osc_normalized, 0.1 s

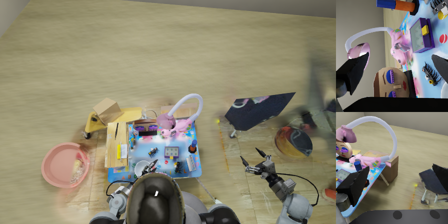R 298 -449 311, 89 36 -28, 38 -92 2, 92. L 309 33 146, 71 -65 -27, -25 13 -96, 92. Camera 42 -32 1288, 47 -2 -88, -7 -100 -1

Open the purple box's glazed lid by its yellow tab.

[0.000, 0.000, 0.000, 0.000, 0.000, 0.000, -1.00, 0.004, -0.037, -0.030, 0.026, -0.016, -0.019, -1.00]
